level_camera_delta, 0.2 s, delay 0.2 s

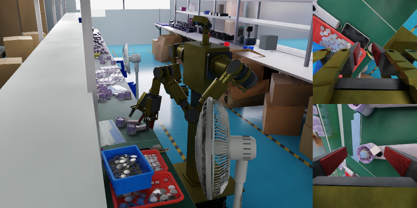R -154 802 1885, -54 78 -30, 69 62 38, 81. L -40 731 1598, -14 99 8, 64 3 77, 27. Camera 891, 0 34 94, 100 0 0

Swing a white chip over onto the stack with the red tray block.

R485507491500501500502 L500500500500500500501
